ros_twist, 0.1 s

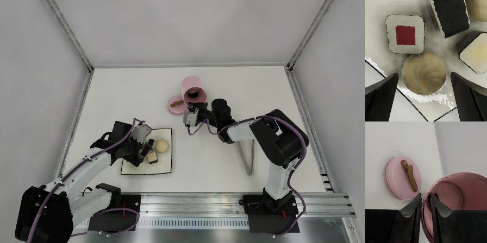R 401 5 106, 52 83 -18, 53 -15 84, 11. L 199 244 34, 37 -21 -91, -58 -81 -5, 77. Camera -104 12 846, 50 3 -87, 1 -100 -3

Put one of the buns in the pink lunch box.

right_twist: {linear: {x: 0.000, y: 0.000, z: 0.000}, angular: {x: 0.00, y: 0.00, z: 0.00}}
right_gripper: {position: 0.000}
left_twist: {linear: {x: -0.001, y: -0.002, z: -0.005}, angular: {x: -0.01, y: 0.03, z: 0.00}}
left_gripper: {position: 0.042}
